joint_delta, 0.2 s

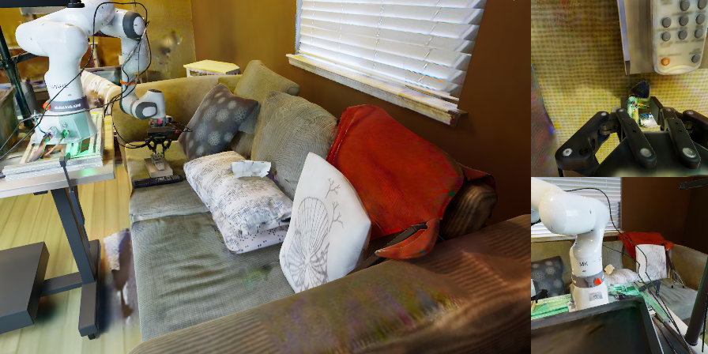R joints 47 71 4 -111 20 180 -60, 301 364 -357, -8 4 -100, -100 3 8, 37. Camera 194 -1394 424, 33 81 -48, 92 -38 0

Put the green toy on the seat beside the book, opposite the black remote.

R505501497499501504503517
